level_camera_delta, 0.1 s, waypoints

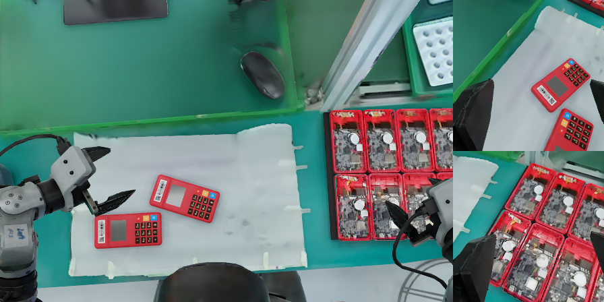R 309 794 109, -35 66 67, 89 1 45, 79. L -183 785 145, 74 53 42, 55 -11 -83, 80. Camera 939, 0 97 23, 100 0 0

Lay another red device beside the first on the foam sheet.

R500500500500500500501 L534518503501523508500
